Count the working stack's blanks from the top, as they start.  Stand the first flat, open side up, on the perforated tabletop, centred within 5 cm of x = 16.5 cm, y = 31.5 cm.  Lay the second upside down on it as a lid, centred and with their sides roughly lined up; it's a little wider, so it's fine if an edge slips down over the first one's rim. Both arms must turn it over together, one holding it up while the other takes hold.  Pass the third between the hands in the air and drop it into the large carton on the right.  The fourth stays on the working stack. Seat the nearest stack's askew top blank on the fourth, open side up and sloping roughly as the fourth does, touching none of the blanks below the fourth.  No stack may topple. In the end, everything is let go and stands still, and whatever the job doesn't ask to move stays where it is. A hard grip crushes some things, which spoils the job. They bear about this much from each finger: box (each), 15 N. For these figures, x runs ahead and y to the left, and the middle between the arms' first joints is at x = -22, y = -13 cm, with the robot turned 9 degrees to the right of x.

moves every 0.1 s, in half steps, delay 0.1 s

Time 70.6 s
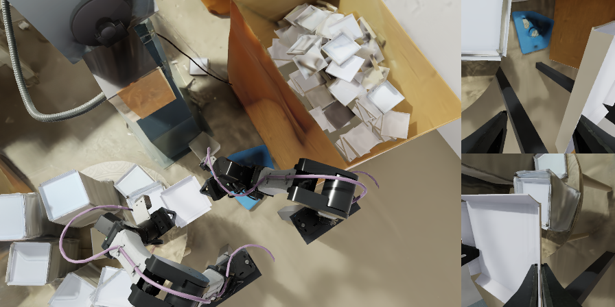C579 R476759266429568485557570543002 L452757249530591530575458551056

L490426483
L498446484
L507464491
L517478496
L512482500
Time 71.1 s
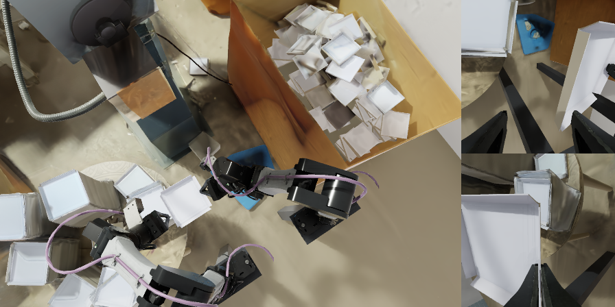C579 R476758266429568485557570543002 L449749246529591530575459552056

L508482501
L508484503
L503484505
L501488504
L501492504
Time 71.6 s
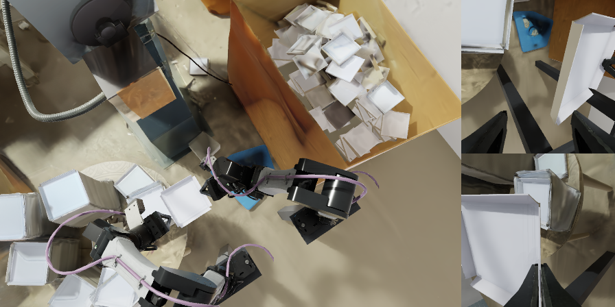C579 R476758266429568485557570543002 L450747246530591530575459552056

L501498504
L501498504
L501500504
L501500504
L501500504
hold
